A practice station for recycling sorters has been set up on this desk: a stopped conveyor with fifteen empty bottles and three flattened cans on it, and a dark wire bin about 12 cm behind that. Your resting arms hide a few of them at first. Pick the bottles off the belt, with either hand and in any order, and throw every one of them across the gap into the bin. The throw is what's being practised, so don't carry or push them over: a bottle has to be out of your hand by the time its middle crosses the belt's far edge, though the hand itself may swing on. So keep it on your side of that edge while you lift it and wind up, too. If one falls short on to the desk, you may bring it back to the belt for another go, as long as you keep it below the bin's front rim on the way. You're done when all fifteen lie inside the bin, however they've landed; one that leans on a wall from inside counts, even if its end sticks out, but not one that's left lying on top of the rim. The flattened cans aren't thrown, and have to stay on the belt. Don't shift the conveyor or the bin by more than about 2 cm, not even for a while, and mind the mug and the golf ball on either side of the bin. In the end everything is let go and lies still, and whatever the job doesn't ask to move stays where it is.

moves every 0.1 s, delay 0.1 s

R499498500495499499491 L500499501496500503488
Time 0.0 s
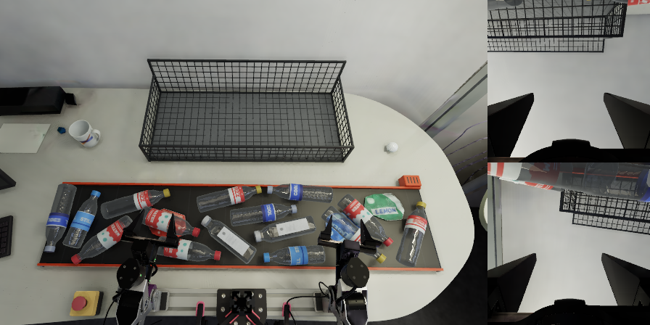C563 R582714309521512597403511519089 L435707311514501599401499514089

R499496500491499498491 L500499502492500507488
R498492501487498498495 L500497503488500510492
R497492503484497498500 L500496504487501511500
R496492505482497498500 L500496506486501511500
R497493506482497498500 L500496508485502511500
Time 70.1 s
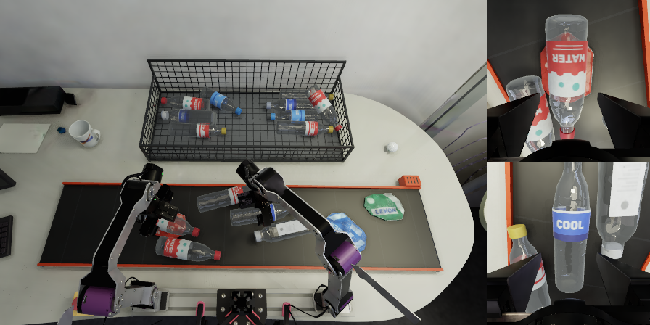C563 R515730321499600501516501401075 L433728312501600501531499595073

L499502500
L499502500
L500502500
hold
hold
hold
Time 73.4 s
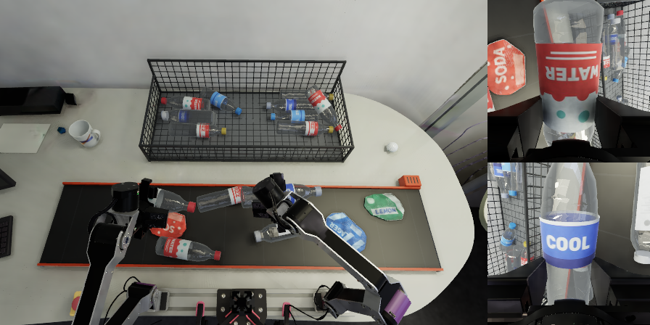C563 R526695323497578563509563422049 L436689318507573568519432571051

R515451501523501502490 L505454504521499496490
R516451500523501502490 L504454504522498496490
R517451499523501503490 L504454504522498496490
R517452499522501503490 L505455503521499496490
R518452500522502502490 L505456503520498496490
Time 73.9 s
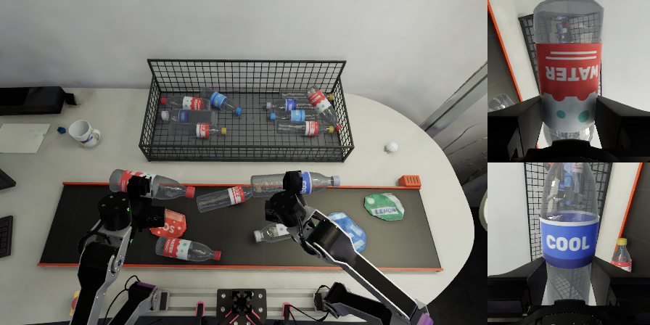C563 R533673324497550587506587450048 L437669321507545589513411544051

R518452500522502502490 L505455503521498496490
R518453499522502503490 L505455503521499496490
R519453499522502503490 L505456502520499496490
R520456499522502503490 L504459502520498496490
R520460499522503503490 L505462502520499496490
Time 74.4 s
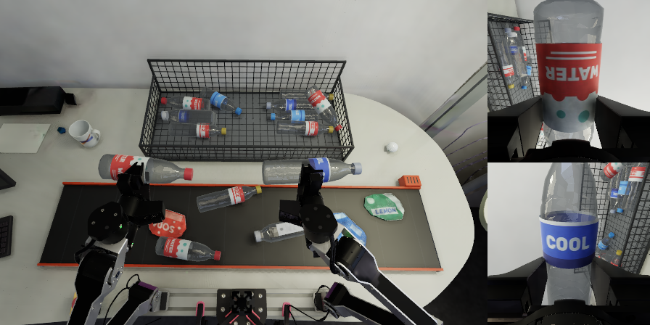C563 R539650324495515599504599485048 L439648324505512599505401512051

R519465499522504503490 L504468501520499497490
R517469499521504503490 L503472501519498497490
R515474500521503502490 L503476501519498497490
R513476500521503502490 L503478501519499497490
R512482500521503501519 L503484501519500498519
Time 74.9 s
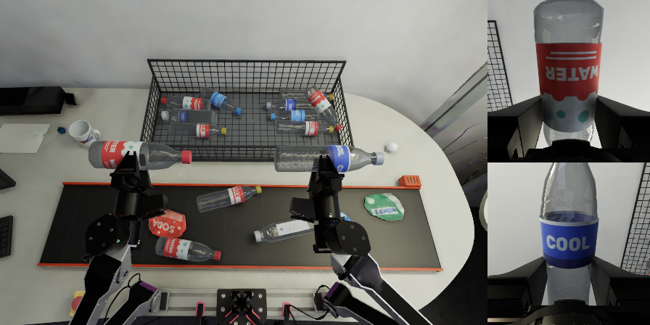C563 R545634324499478598500598522048 L440633325501477597500403477051

R510485500521502500519 L502487501520500499519
R507494501512501500516 L502496502511500500515
R505501501503502500500 L501503503
R502502501
R502501500
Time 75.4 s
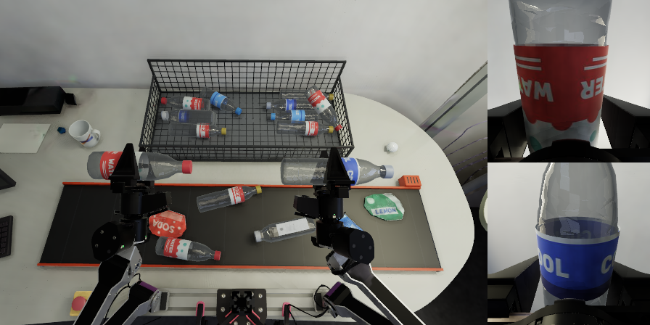C563 R547630324500461592499592539066 L441631325501461592499408461068

R503501500
R503500500
R502500500
hold
hold
